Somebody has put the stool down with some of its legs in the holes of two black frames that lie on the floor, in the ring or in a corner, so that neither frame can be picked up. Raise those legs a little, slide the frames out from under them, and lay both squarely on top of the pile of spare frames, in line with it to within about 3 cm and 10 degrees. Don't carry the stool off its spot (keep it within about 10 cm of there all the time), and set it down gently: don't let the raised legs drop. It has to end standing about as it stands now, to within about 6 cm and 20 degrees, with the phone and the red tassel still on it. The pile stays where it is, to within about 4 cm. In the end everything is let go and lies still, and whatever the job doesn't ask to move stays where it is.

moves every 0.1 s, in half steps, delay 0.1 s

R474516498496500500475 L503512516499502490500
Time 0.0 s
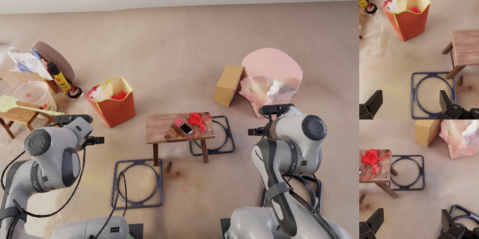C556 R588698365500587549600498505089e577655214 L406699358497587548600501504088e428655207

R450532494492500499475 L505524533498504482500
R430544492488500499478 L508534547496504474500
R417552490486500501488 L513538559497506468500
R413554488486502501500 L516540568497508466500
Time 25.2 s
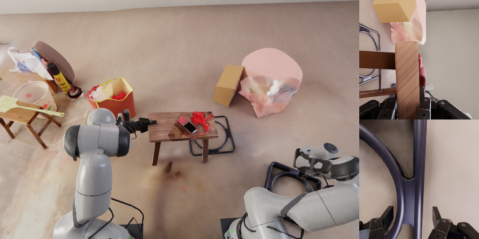C556 R694831367500600501542499591064e651681299 L466761419597507522508400499028e430662337

R414446538498522502500 L507492444520504496490
R423460527496520502500 L508492451518506498490
R421468531496522500500 L510492451520506498490
R423472533496524500500 L511492449520506498490
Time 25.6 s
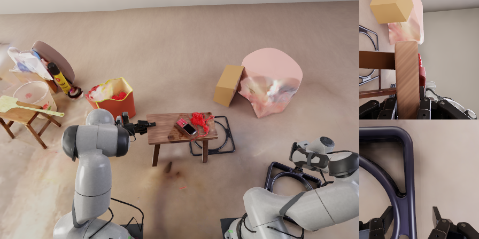C556 R686826374499600502548499587064e648676301 L465761416597505522507400495028e429662336

R418472541496526498500 L511492447520506498490
R431474530496522498500 L511492449518506498490
R431474534496522498500 L512494451518506498490
R431474534496524498500 L512494455518508500490
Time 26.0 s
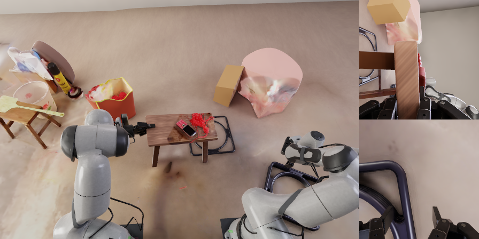C556 R675825382498600501556500583064e645675307 L465761414597504523506401491029e429661336

R426474538496528496500e451460550 L514494455518508500490
R437474526496524496500e454460542 L514494459516508499490
R435476528496524496500 L514494461514506499490
R435476532499524494500 L513496463514506499490
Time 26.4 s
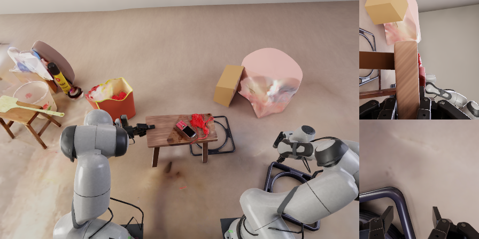C556 R666825390498600500564501577064e641674314 L464761412597503523506401489029e428661336

R430476538499526494500 L515496465512506499490
R443478529498522496500 L515496467512506499490
R441480533500524496500 L515494467512506499490
R440482537500526496500 L515496471510506499490
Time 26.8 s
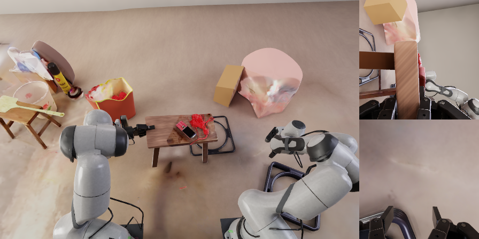C556 R656824397498600500571502570064e637674320 L464761411597502523505401488029e428660335

R436484542501528494500 L514496473510506499490
R449484536501522494500 L514498475508506501490
R448486543501522494500 L514498477508506501490
R448488547501524494500 L514498477508506501490
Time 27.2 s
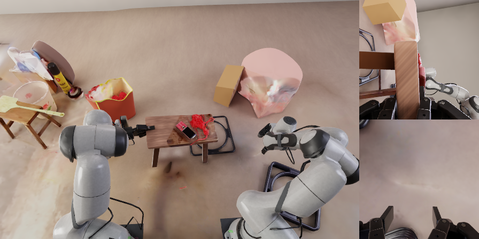C556 R646824403498600500578502563064e633673325 L464761410597502522505401487029e428660335

R443490553501528494500 L514498479506506501490
R454492544501524494500 L514500481504504500490
R450498546498524496500 L511502485
R445504549498526496500 L511504487
